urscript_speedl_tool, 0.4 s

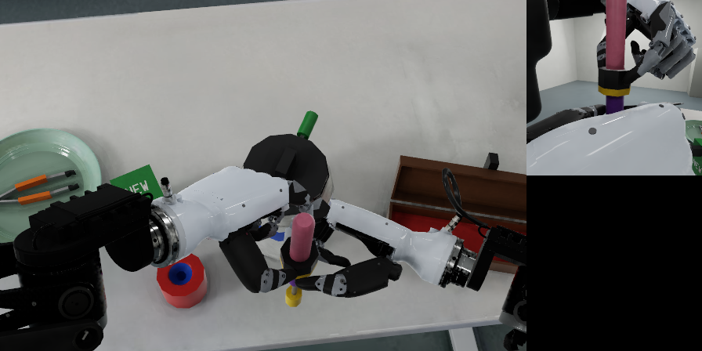R 30 658 234, -89 -8 -45, -45 -2 89, 16, tips -26 120 184, -32 163 205, -38 125 157, -59 130 148, -79 136 140. L 35 613 237, 64 71 -30, 41 1 91, 34, tips 10 112 196, 11 180 203, 23 127 151, 45 133 145, 66 138 140. Camera 888, 0 88 47, 100 0 0

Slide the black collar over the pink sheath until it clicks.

speedl(in_tool([0.001, 0.000, 0.000, 0.00, 0.00, 0.00]), a=5) # right
rq_move(254) # right
set_thumb([0.000, 0.000, 0.000]) # right
set_index([0.000, 0.000, 0.000]) # right
set_middle([0.000, 0.000, 0.000]) # right
set_ring([0.000, 0.000, 0.000]) # right
set_little([0.000, 0.000, 0.000]) # right
speedl(in_tool([0.002, 0.000, 0.003, 0.00, 0.00, 0.00]), a=5) # left
rq_move(214) # left
set_thumb([0.000, 0.000, 0.000]) # left
set_index([0.000, 0.000, 0.000]) # left
set_middle([0.000, 0.000, 0.000]) # left
set_ring([0.000, 0.000, 0.000]) # left
set_little([0.000, 0.000, 0.000]) # left
